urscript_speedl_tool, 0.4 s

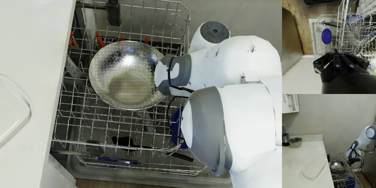R 200 1104 427, 0 100 -1, -100 0 8, 0. Camera 852, 3 94 34, 100 -4 0

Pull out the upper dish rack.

speedl(in_tool([-0.001, 0.120, 0.002, 0.00, 0.00, 0.00]), a=5)
rq_move(254)
